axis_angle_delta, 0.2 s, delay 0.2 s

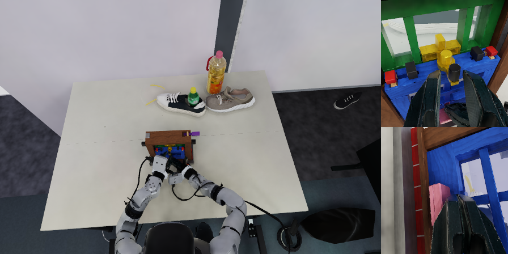R 389 25 62, 69 70 -20, 37 -10 92, 0. L 381 33 148, 90 -33 -27, -35 -94 -1, 20. Camera 36 -40 1035, 47 -3 -88, -5 -100 1

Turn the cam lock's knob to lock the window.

right position: -0.2 -0.1 0.5; rotation: -0.60 0.80 0.03 1.8
left position: -2.4 1.1 0.9; rotation: -0.27 -0.94 -0.23 0.4; gripper: 2.0
